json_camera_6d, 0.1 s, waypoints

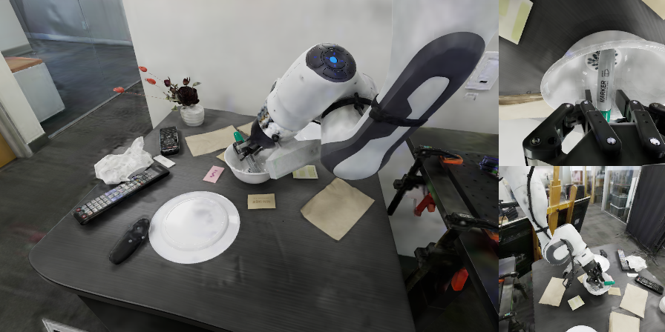R -1 -31 655, -33 34 88, -83 35 -44, 39. Camera 441, 2 -78 -63
{"arm": {"position": [-0.001, -0.031, 0.655], "rotation": [0.453, 0.876, -0.163, -0.827, 0.345, -0.443], "gripper": 0.039}}

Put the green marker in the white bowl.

{"arm": {"position": [-0.002, -0.031, 0.656], "rotation": [0.452, 0.877, -0.161, -0.828, 0.346, -0.441], "gripper": 0.038}}
